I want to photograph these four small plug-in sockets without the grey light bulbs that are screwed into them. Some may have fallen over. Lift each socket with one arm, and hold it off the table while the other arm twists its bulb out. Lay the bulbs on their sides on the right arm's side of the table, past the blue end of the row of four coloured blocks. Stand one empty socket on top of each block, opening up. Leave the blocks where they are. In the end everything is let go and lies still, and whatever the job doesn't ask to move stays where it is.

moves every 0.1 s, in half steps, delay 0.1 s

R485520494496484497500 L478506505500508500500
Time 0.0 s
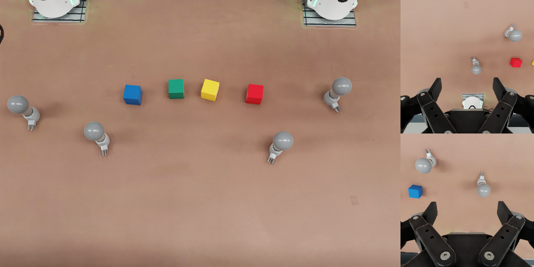C572 R380667328501599511400502492088e369599439 L620651325506599509401505510087e625600435

R470542491494468494500 L453512510498514501500
R443580484487438489500 L410522520499530503500
R420610480482416485500 L377528529497542504500
R408628482479404479500 L356532541496548505500
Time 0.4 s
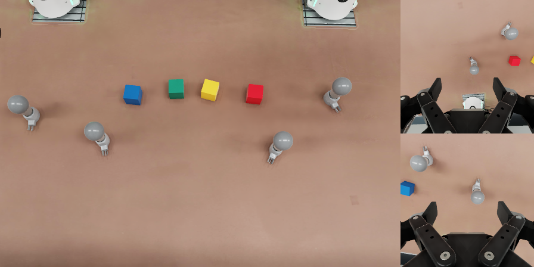C572 R376674324501600507404503472088e368599439 L613653325506599509402504517087e624600435

R409632489480398477500 L351530548494550506500
R416624494478400473500 L355528555494552506500
R446584498484430479500 L406516545496536505500
R450582493484432479500 L408516544497536506500
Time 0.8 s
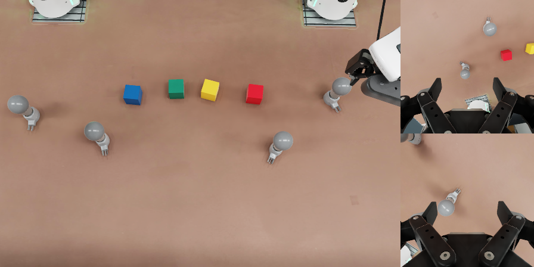C572 R361694322510599501431508428088e365599438 L589659330506600507409503540087e620599438

R473554492487452484500 L446508530497526506500
R467568493484444475500 L423514534497532506500
R458586498483436466500 L396520539497540506500
R450598509482432455500 L368524546496548509500
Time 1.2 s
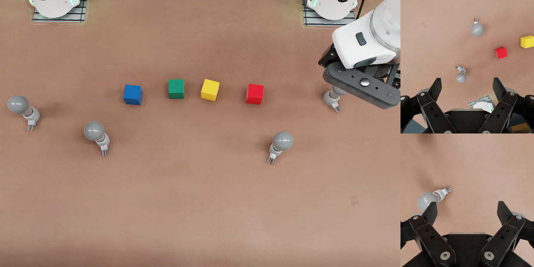C572 R355705322521598499457508410088e362601435 L578662333506600505416502554087e618599440

R443606518484434450500 L352528550496552509500
R454598528488442445495 L351530548498556508500
R469584531490448441495 L352532543498560508500
R484566529494458439493 L353534536499564507500
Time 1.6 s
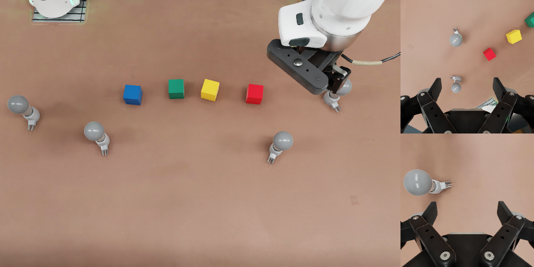C572 R347722328544590504491509401085e356606426 L556666340504600502432501574087e614599441

R495554528497464437500 L354538530499566507500
R500548532501468436495 L353538524498572505500
R502546533502472433500 L353536519497576504500
R500546534502474433495 L350532514496586502500
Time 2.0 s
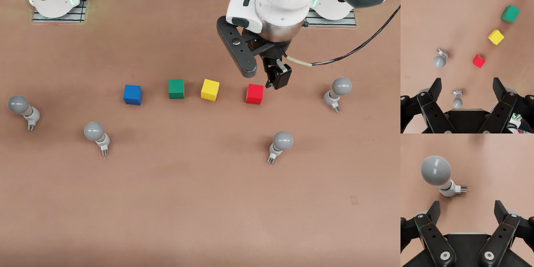C572 R345731338568572516514509401079e347616415 L533673348501600502461498592087e609601438

R499550535502476433500 L347530512496594502500
R505562538502478433495 L346528510496604502500
R511572540503478432500 L345530508498610501500
R524580528501484449500 L363526505498600501500
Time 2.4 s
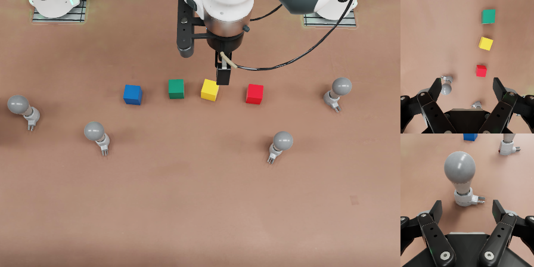C572 R345740348584546528529506404074e335632406 L512678354500600501509499600087e602606432

R536586515500490466500e441608476 L380522502500590500500
R535566501498496480500e458568491 L412512498500566500500
R530538497497496490500 L437504494500550500500
R509512495495496498500 L464496488500530500500
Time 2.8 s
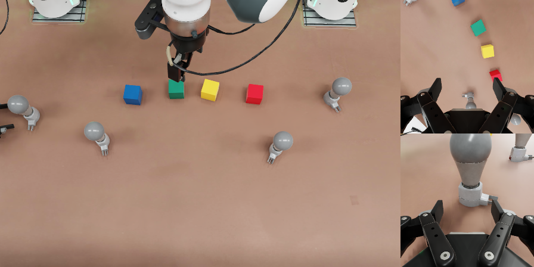C572 R351754352590529533534502406073e327648401 L494683357500600501550499587087e593614425

R496496493494496501500 L483490486499518498500
R492490493494498501500 L493488488497510499500
R492492498 L494488489497506499500
R493492499 L495488491497506499500
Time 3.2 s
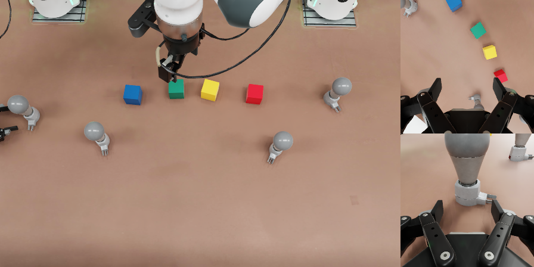C572 R352756351590528533534501406073e327650401 L492684356499600501557499582087e591617423

R494492501 L496490493497506499500
R494492501 L496490493497506499500
R494492501 L496490493497506499500
R494492501 L496490493
R494492501 L496492493
R496494500 L496492493
R497494499 L496492493
R498496501 L496492493
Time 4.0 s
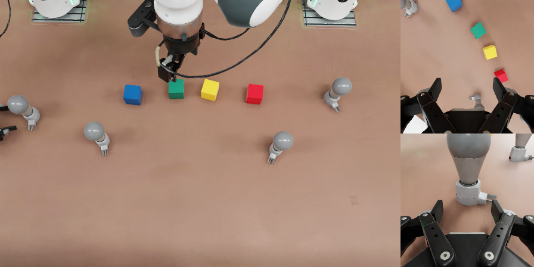C572 R351755351590529533534500406073e326650401 L491683356499600501557499582087e591617423

L496492493
L496492493
L497494495
L498498496
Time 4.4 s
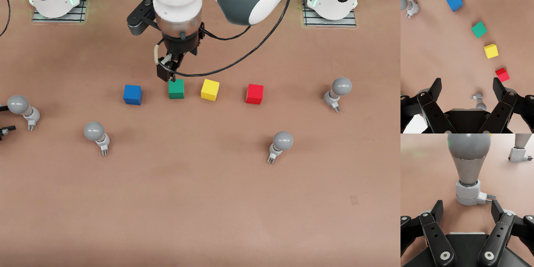C572 R351755351590529533534500406073e325649401 L491682356499600500558500581087e591617423

hold
hold
hold
hold
hold
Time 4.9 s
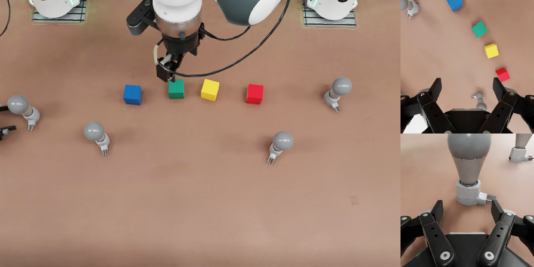C572 R351755351590529533535500406073e325649401 L491682355499600500559500581087e591617423

hold
hold
hold
hold
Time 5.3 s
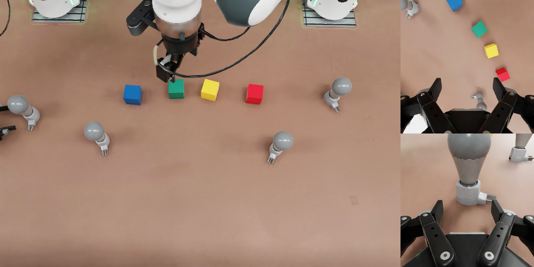C572 R351755351590529533535500406073e326649402 L491682355500600500559500581087e591618422

hold
R527498508
R553498514
R570498519
R575496520e511460512
R566494516501500502494e505464513
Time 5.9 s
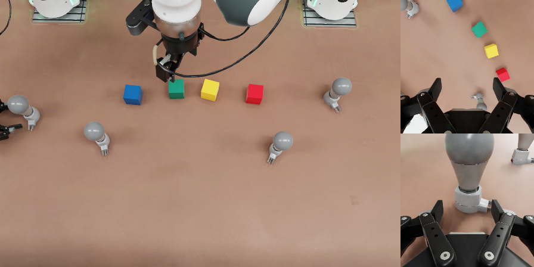C572 R357755353590529533535499406073e327647402 L491682355500600500559500581087e590618422

R552494515501500502494
R532492512503502501493
R516494509
R505496504504504500492e484494513
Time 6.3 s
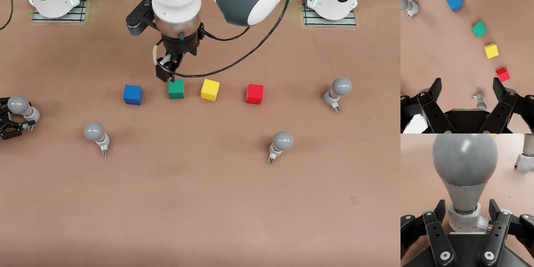C572 R366755355589530535537498407067e328642403 L491682355500600500559500581087e590618422

R500498500504504500493e483498511
R496498497504504500493
R495498496505506502500
R498500496505504502500
